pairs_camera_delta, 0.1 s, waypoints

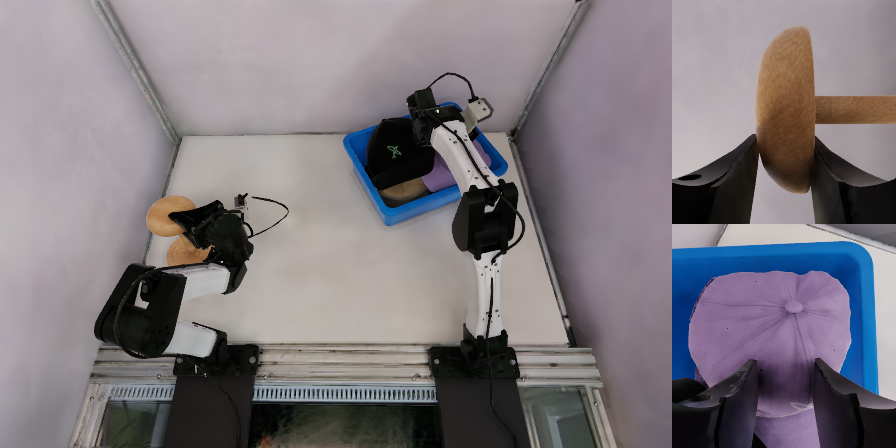R 329 -208 1003, 77 -11 62, 42 82 -38, 36. L -378 -10 907, -77 -51 38, 0 60 80, 35. Camera 965, -3 -51 -86

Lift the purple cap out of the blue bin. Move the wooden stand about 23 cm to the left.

R: position x=+1 y=-17 z=-34 rotation rx=+5.4 ry=+5.7 rz=-1.9 grip=-36 | L: position x=-1 y=-2 z=+2 rotation rx=+4.7 ry=+1.5 rz=+0.1 grip=-35
